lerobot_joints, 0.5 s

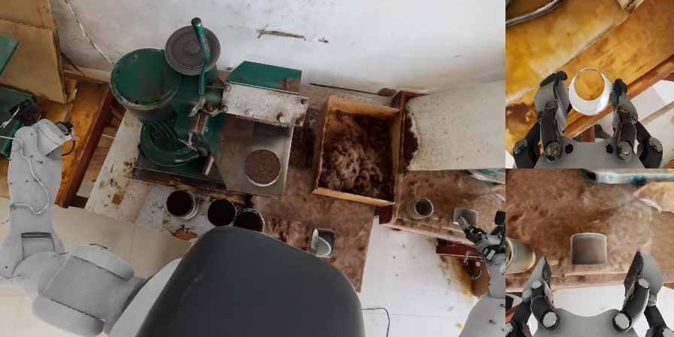R joints -75 -32 97 -59 -40 -35 33, 479 -632 93, 76 7 -64, 10 -100 1, 104. L joints 103 -42 -120 -77 33 31 -50, 276 763 71, 27 51 -82, 88 -47 0, 56. Camera 184 12 988, 22 9 -97, 36 -93 0
{"right_j1.pos": -74.7, "right_j2.pos": -32.0, "right_j3.pos": 96.7, "right_j4.pos": -58.6, "right_j5.pos": -39.5, "right_j6.pos": -34.6, "right_j7.pos": 33.1, "right_grip.pos": 86, "left_j1.pos": 102.6, "left_j2.pos": -41.5, "left_j3.pos": -120.3, "left_j4.pos": -77.0, "left_j5.pos": 33.3, "left_j6.pos": 30.7, "left_j7.pos": -50.0, "left_grip.pos": 46}

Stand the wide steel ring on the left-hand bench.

{"right_j1.pos": -67.5, "right_j2.pos": -34.9, "right_j3.pos": 91.4, "right_j4.pos": -51.6, "right_j5.pos": -44.4, "right_j6.pos": -36.2, "right_j7.pos": 29.4, "right_grip.pos": 86, "left_j1.pos": 99.8, "left_j2.pos": -41.8, "left_j3.pos": -117.9, "left_j4.pos": -72.8, "left_j5.pos": 33.2, "left_j6.pos": 29.2, "left_j7.pos": -48.4, "left_grip.pos": 34}
